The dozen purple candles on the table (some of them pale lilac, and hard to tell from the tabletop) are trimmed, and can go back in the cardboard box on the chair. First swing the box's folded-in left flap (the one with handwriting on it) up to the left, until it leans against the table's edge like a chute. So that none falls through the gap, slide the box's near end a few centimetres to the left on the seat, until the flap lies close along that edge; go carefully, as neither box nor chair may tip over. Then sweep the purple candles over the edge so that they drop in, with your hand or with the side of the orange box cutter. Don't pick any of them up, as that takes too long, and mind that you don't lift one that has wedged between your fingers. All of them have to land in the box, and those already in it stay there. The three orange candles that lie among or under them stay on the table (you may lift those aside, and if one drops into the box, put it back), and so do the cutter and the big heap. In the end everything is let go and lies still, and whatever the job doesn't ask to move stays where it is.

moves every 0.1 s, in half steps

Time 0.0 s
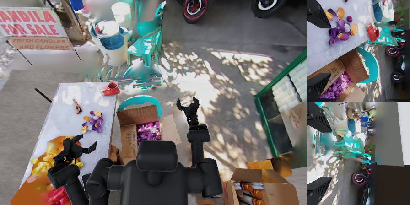C559 R557752415490524597599500511108e562751267 L387760339535559573590500457108e414739226

L522512512498496502500
L544524525498492506500
L579540539498490508500
L597550547496488510500e518490480
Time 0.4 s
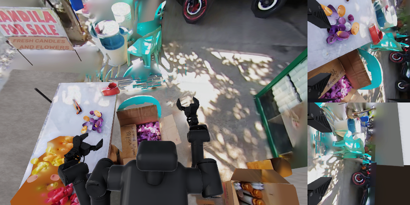C559 R557752415490524597599500511108e562751267 L395767346524562575594506465108e419740226

L615552554494488510500e502490484
L619560550492488512500
L625560552496488510500
L625562550496488508500e510524532
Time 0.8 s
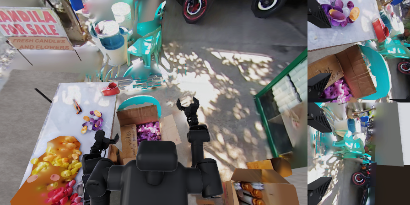C559 R557752415490524597599500511108e562751267 L416780356507567574596515478108e423742227

L622574536492480514500e519528540
L614586523490474522500
L618596510488468522500
L610602499486462526500
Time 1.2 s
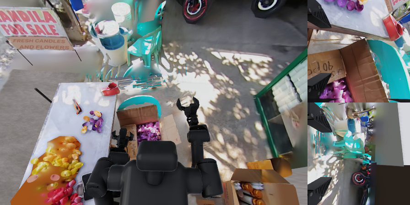C559 R557752415490524597599500511108e562751267 L434797360477571567595531500108e434748236

L600600491486464526500
L582602489486462532500e519534596
L570590487486466528500e509530596
L556576487488472526500e507524592
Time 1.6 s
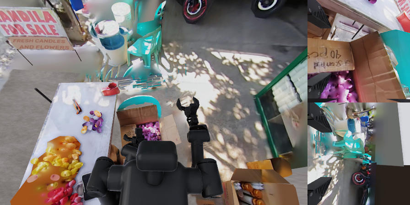C559 R557752415490524597599500511108e562751267 L447813358453570554587546518108e438753249

L530546492492484518500e505514560
L514516502496500506500
hold
hold
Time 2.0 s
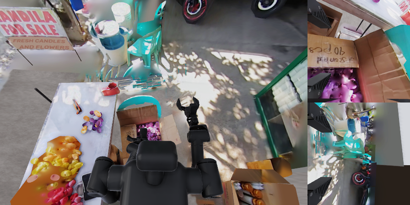C559 R557752415490524597599500511108e562751267 L450817358447569550584551519108e438754255

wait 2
L496528502
L492556502
L484580500
L482590502e470504532
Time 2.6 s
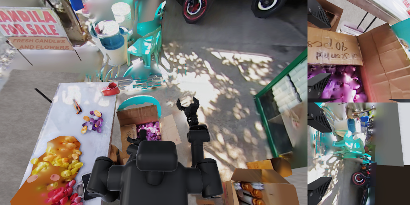C559 R557752415490524597599500511108e562751267 L449829358448569550585550520108e436755257

L466574496e456504527
L450550493
L448512491
L444484489
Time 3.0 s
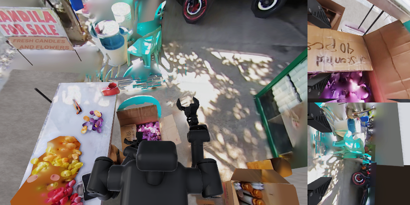C559 R557752415490524597599500511108e562751267 L439836357448569550584550519108e428755259

L460442493502500506500e450492489
L474414496502500512500e462494494
L478402500502502518500
L474400498502502522500
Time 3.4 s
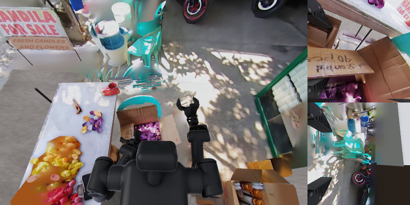C559 R557752415490524597599500511108e562751267 L433819356441562551578559519108e422754257

L456404495502502528500
L446410493502502532500
L434428491500502528500e498496476
L426442489500502520500e490492468
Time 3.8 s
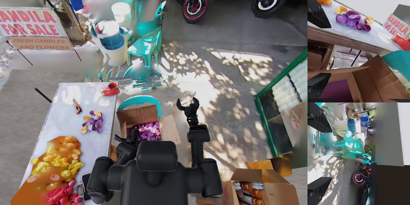C559 R557752415490524597599500511108e562751267 L421802355430549552565574517108e419753255

L424464483500500510500
L424476487
L436488487
L446496489e478486474
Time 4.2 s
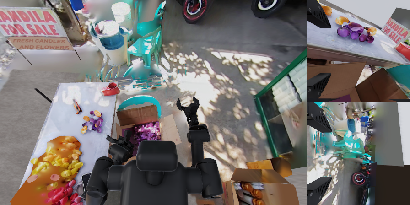C559 R557752415490524597599500511108e562751267 L408798352429547553562576517108e413750250

L488498492500498496500e510498482
L524496494500496494500
L570494499500498488460
L600490499498498484460
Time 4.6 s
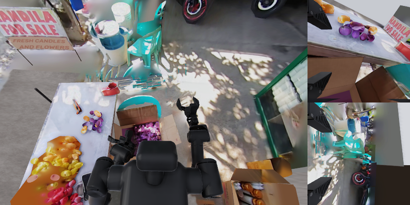C559 R557752415490524597599500511108e562751267 L415797351431551551566573518096e419751247

L600504479498496476460
L583520459498494472460
L551548421496494470460
L531566398496494464460
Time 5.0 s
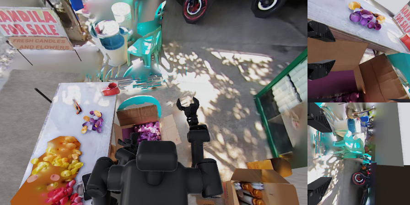C559 R557752415490524597599500511108e562751267 L431803341442565549580556520042e426749239

L517574388494494466460
L511568392494492470465
L509552416494496476478
L503538438494498484492e460466467
